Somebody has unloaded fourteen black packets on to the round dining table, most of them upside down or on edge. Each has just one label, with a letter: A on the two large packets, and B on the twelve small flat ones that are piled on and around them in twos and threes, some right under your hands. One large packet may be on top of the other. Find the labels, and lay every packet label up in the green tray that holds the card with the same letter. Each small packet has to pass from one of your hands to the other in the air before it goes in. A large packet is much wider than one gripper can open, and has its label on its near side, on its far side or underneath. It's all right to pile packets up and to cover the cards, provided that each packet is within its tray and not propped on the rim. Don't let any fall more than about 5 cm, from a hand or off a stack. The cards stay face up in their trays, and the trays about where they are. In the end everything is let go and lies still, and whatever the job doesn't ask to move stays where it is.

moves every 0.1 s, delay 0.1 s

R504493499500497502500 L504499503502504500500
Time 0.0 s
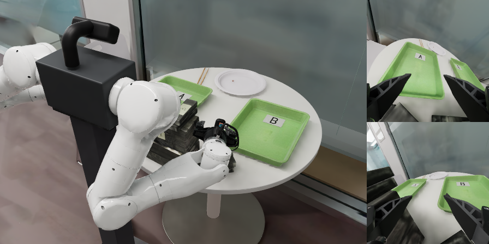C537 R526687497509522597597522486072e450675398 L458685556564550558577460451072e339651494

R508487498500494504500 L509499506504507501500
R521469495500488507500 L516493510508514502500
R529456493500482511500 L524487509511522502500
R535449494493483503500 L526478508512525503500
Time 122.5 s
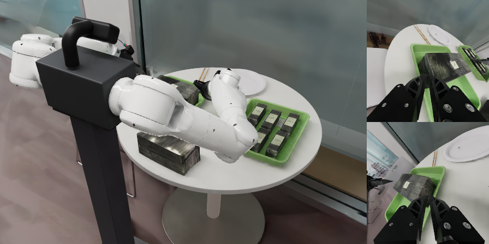C537 R517696564472559576585552491000e533654434 L456699605572567516554460426000e367630533

R499473443497502500500 L503489444496503501500
R499477444497502500500 L502489445497503501500
R499485443496502500500 L501492446497503501500e473496483
R500489443496502500500 L501495446497502501500e476496483
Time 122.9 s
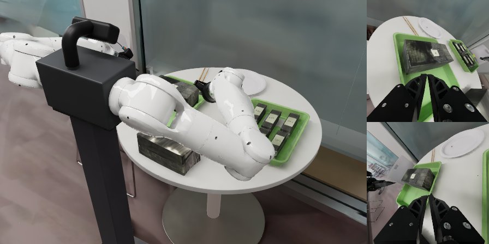C537 R517686541474562574584552486000e539648413 L457695583572569510552457426000e353626526

R500497442496502500500 L502497446497502501500
R500502443496502500500 L501499446497502501500
R498509442496502500500 L501502446497502501500
R500514442496502499500 L500506446496503501500
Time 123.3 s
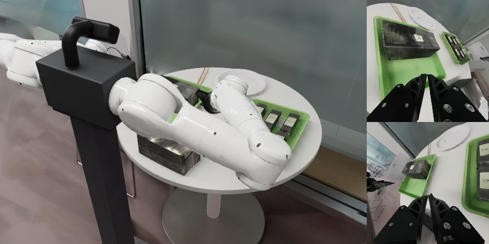C537 R518684518476565572583552481000e542631393 L458694561571570505550454427000e345624521

R499522440494502500500 L500510445496503502500
R498528440494502500500 L499512447497502502500
R498531444494502500500 L499512450497502501500
R498532449494502501500 L499513456497502502500
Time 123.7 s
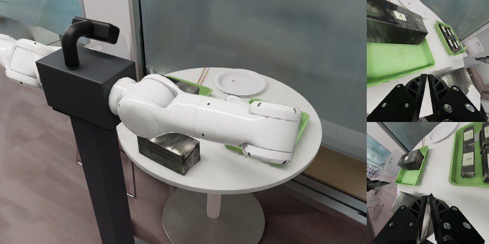C537 R518692496479568570582551475000e540604384 L458697540571571500548452427000e341622517

R499523466496501501500e498478506 L499510471498501502500
R500516477e500487506 L499506482
R501507490 L498504493
R502504496 L498503498
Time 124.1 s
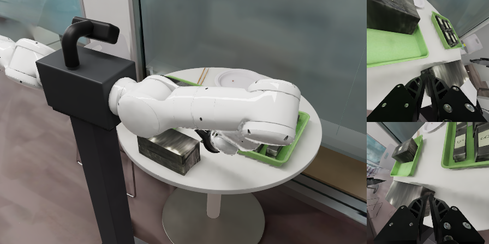C537 R517700484478571567581551473000e539595385 L459700529570572497548450428000e340622516

R502501499 L498502502
R502501499 L498501502
R502501499 L498501502
R502501499 L498502502
L499501502
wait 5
R498513502 L502513499
R496525505 L503525498499499500500
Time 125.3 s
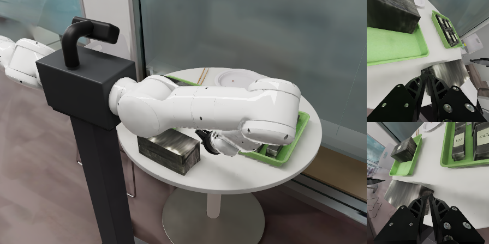C537 R517701483479571567582550472000e539596385 L458701529569572498548451427000e340623516

R494530507 L504532494
R494530509500499500500 L504532494
R492527509 L506528492
R491522509 L509524491
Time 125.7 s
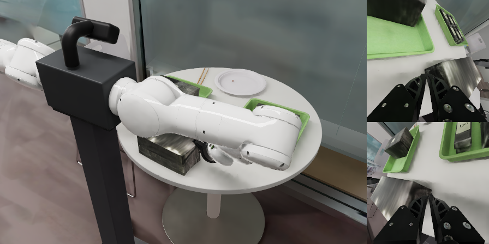C537 R515713486479572566582550473000e541611384 L460713528569572498549451428000e344628518

R491512508 L510514491
R491505507 L508507492
R491501508 L509502493
R489499509 L510501491
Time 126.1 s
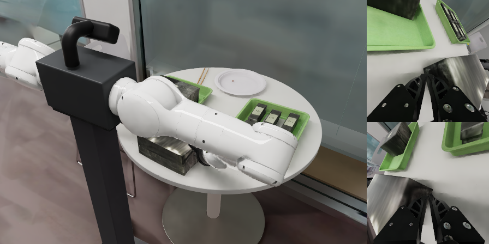C537 R512719488479572566582550472000e541620384 L463718525569572497549450428000e347633519

R490494504 L505497491
R490491499 L500494489
R488485494 L496487485
R486480490 L494481482
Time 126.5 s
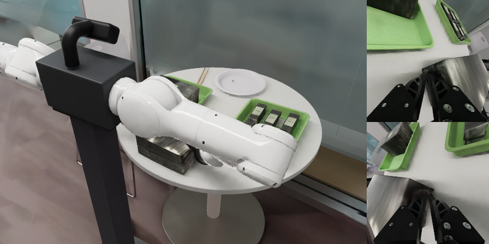C537 R510717488480572566583549472000e541620384 L464717523568573499550452428000e347633519

R487473492 L496473484
R488469495 L499467488
R491467500503499500500 L503464494502500497500
R493466504505498499500 L505465496503500496500
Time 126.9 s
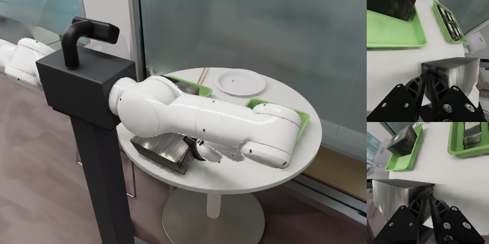C537 R507708484480572566583549472000e541607385 L460708519568573499551452429000e342627517

R493475504507497497500 L504474495506500493500
R493483505510497495500 L504481495509500491500
R491492504512497493500 L500491491510499490500
R491496505514496492500 L499496491512499489500
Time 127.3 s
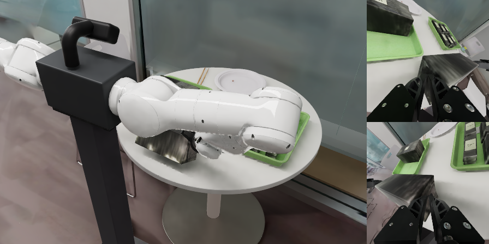C537 R508699486484566574587544479000e541600385 L461699521574566509548456424000e338623514

R490499504514496492500 L498499489512499490500
R492499505514496492500 L499498489512499490500
R492499505515496492500 L499498489512499490500
R493499505515496492500 L499498489512499490500
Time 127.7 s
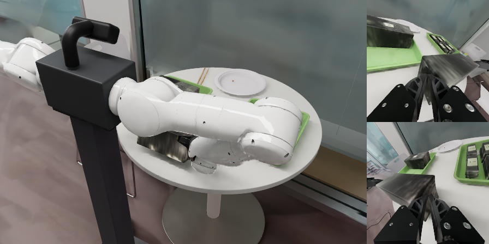C537 R507698489489551585594534492000e541607385 L459698521582551525546467418000e337623512

R493499504513497494500 L500499489511499491500
R494499504512498495500 L501499490510500492500
R494498503509498496500 L503499491506501494500
R494498502505498498500 L503499491503501496500
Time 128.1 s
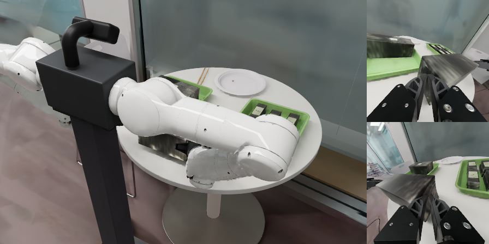C537 R506699490491536593597524500000e541615383 L458699520586537536546477414000e337627511

R495496502503498500500 L504496493502501497500
R495496502 L505496493
R494496502 L505496493
R494496502 L505496493499502498500
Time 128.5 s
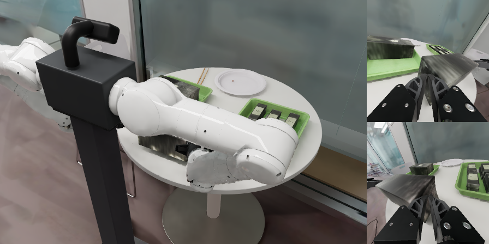C537 R506699490491534594597523501000e540617383 L457699520586535537546479414000e337628511

R494496502 L505496493499502498500
R494496502 L505496493499502498500
R494497502 L505496493499502498500
R493497502 L505495493499502498500
R494496502 L505495493
R494496502 L505495493
R494496501 L505495493
R494496501 L505495493
R494496502 L505495493
R493496502 L505495493
R494497502 L505496494
R495501501 L503500495
R497505499 L502504496
R499511499 L501511496
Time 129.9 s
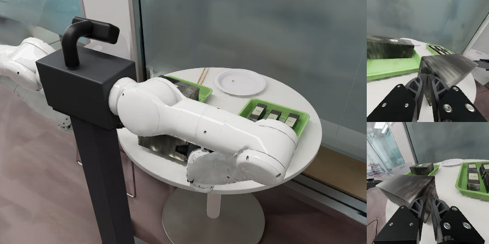C537 R506700490491534594597523502000e540618383 L457700520586534537546478414000e338629511

R499516499 L500515497
R499516499 L500515498
R500513499 L501513499
R500508500 L501508499
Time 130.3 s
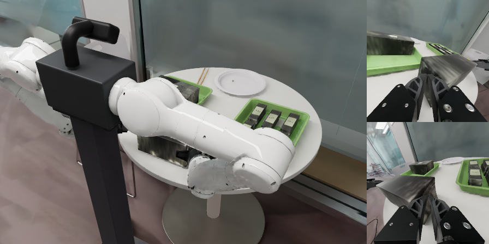C537 R506705490490533594597523502000e539623382 L457705519587534536545477414000e339632511

R498505500 L501506498
R502503498 L496504500
R506502495 L492502502
R511500492 L488500505
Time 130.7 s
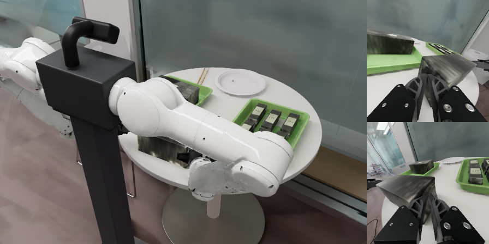C537 R507707489489532594597524503000e539624382 L457707519588533535544477413000e339632511

R514499491 L486499509
R511496493 L489496507
R507493496 L493492505
R505487497 L495486505
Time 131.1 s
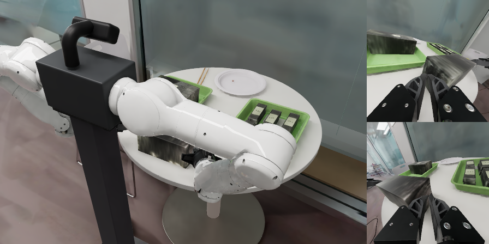C537 R511705487489532594597523503000e540619383 L452705521588534535544476413000e337628510

R507483497498500501500 L494482507499500501500
R507487500493499505500 L497485509493501504500
R507491504489499509500 L500489510487501506500
R508493508485498512500 L504492512483502508500
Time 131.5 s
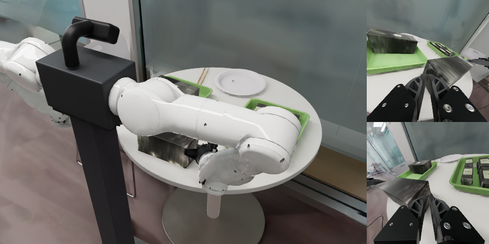C537 R513701485486539591596530502000e541610384 L450701523586541530544471415000e334621509

R508496510482497514500 L505495513480502509500
R509495512482497514500 L506493516480502509500
R510495512482497514500 L506495516480502510500
R511495512484498512500 L505495517482502509500
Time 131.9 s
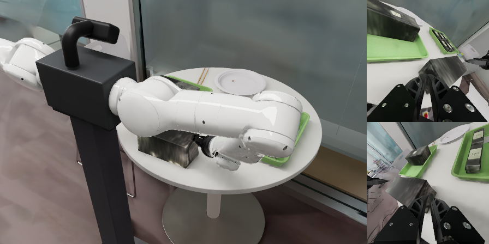C537 R514701488471558576587549495000e541603385 L452700525579560511546452426000e334616509

R511495512487498511500 L506495515484502507500
R508497509491499508500 L504497512490500505500
R509497508495500504500 L503498510495500503500
R504498504 L500500505
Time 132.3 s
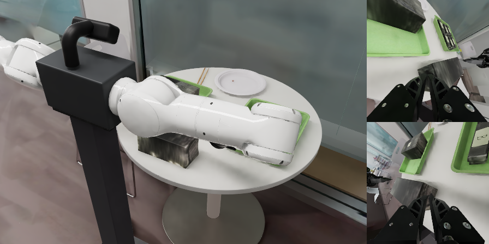C537 R516700490460566563579560488000e541608385 L453699529573568495550442436000e336618512

R504498503 L500499506
R502499501 L500499503
R502500500 L500499503
R502500500 L500500503
L500500503
hold
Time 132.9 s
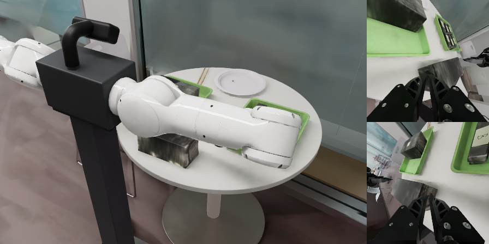C537 R517699491459567562579561487000e541609385 L453699530573568494550441436000e337619513

hold
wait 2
R498512503 L502512498
R496524506 L505524497500499500500
R494531507 L505533494
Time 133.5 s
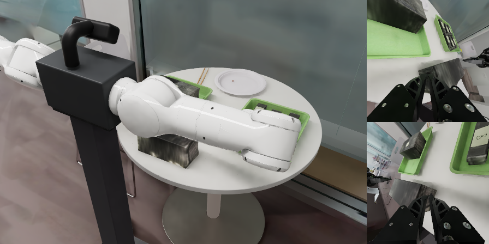C537 R517702492460567563579560487000e541613385 L455701530573568495550442436000e338620514

R495532507500499500500 L504535495499499501500
R492528507 L506531493
R489523507 L508526492
R489513506 L509516492
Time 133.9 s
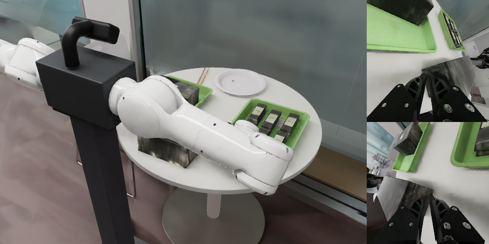C537 R514714495459567563579560488000e540629385 L458713528573568496551441437000e342627516

R490506504 L507508493
R490502505 L508503493
R486501505 L510502492
R488497500 L505498490
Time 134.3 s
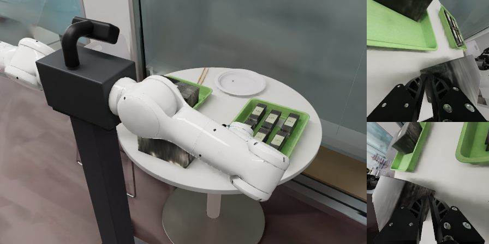C537 R512717497460567563579559487000e539633386 L461716527573569496552442437000e344631518

R489494495 L499494488
R487487490 L496487483
R486481487 L494482481
R487473490 L497474483
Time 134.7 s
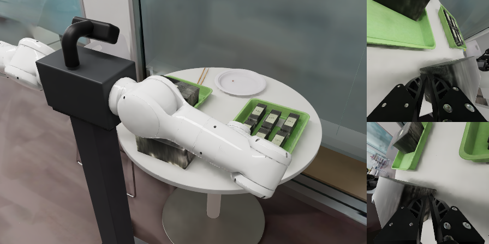C537 R509714495461568562580559486000e539629385 L460714524572569497552443437000e343629517

R489469494 L499469488
R492464499502498501500 L502462493501500497500
R493461500503498500500 L503458495502500497500
R492458505505499499500 L504457498504501496500
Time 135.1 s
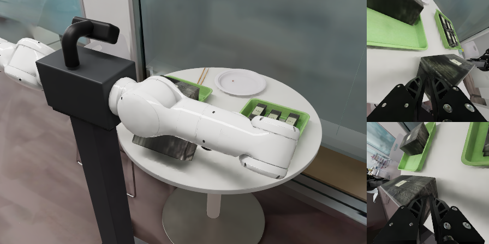C537 R508702492461567563580559487000e541614385 L458702521572569498553443437000e338622514

R491458508507499497500 L504457502506502494500
R488463516509498496500e499476504 L501462510508502494500
R487467522510499496500e500493503 L500466517509502493500
R484476531510499496500 L498475527509502493500
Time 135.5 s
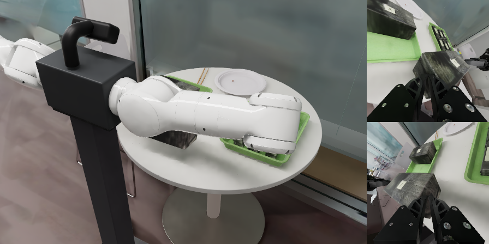C537 R507687497465563569583555492000e541604386 L458687525576565504549446431000e334615510

R482484538510499496500 L496483534509502493500
R480488545511500496500 L494491542509502493500
R480492548512500497500 L494494544509502493500
R480492550512500497500 L494496546509502493500
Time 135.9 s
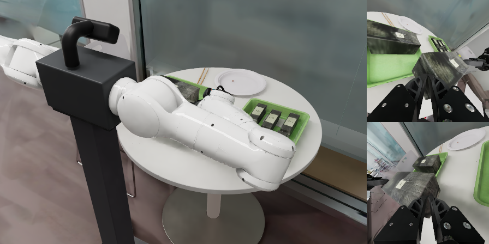C537 R503683513471557577588547498000e540628387 L454683542581557511544453423000e333612509

R480494548510500497500 L494497545509503493500
R480495547510500496500 L494497545509503493500
R480496547510499496500 L494497545509502493500
R481497544510499496500e481536537 L495498541508502493500
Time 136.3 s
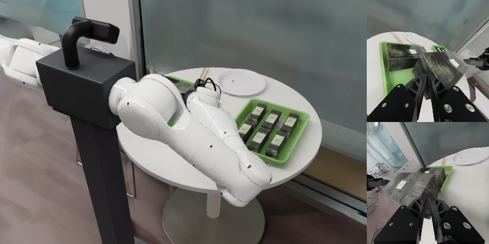C537 R498682533477547585592540502000e533654399 L450682563586548517538461416000e335615511

R481498541510499496500e481530533 L496498538508503493500
R483499532508499497500 L497498530508503494500
R485498526507499497500 L499497523507502494500
R487498517505498498500 L501497513504502496500
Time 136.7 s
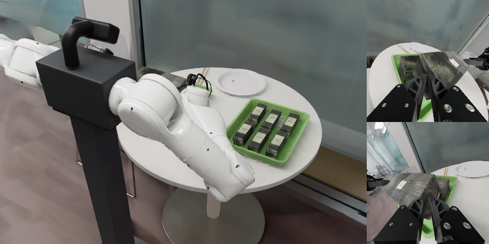C537 R495682548482537591594532505000e527664411 L447682579590539521534468411000e338620515

R488499510503498499500 L502499506502502497500e503510501
R490498504 L504498499501502498500e501508499
R491499501 L505498496
R492498500 L505498494
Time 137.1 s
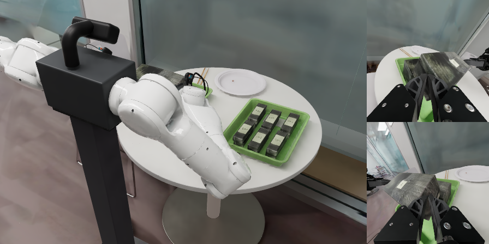C537 R493682552483535592595530507000e525666415 L446682583591536522533471410000e339623515

R492498500 L505498494
R492498500 L505498494
R492498500 L505498494
R493498500 L505498494
R493498500 L505498494
R493498500 L505498494
R493499500 L505498494
R493499500 L505498494
R493499500 L505499494
R493498500 L505499494
R493501499498498503500 L505501493498502500500
R493505498496499504500 L505504492495502502500
R494511497492499507500 L505511492491501505500
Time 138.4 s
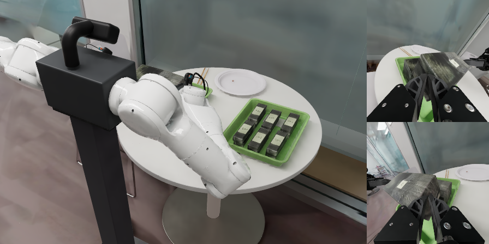C537 R493683552482536591595531506000e525666415 L446683583590538521534469411000e340623516

R494516497490499509500 L505516491489501506500
R494520498492499507500 L505521492490502504500
R494525498493499506500 L506525492492502503500
R494529498496498504500 L504529492495502502500
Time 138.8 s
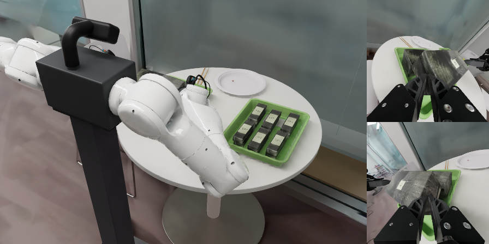C537 R493690551479545587592540501000e524667416 L446690582587547516537461415000e342625517

R493529498499498502500 L503529494
R494530496e491507496 L501530494
R496529495e491507496 L500529495
R498523497 L500525496
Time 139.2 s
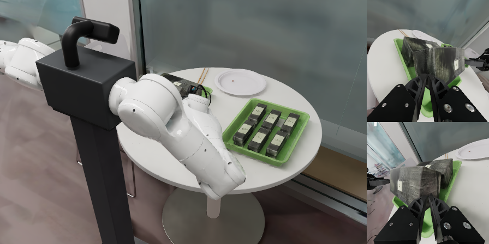C537 R493701550477547585591541501000e522669416 L446701582586548514536460416000e345630519

R499519498 L499521497
R497513499 L499514498
R497509499 L500510498
R500504497 L495508499
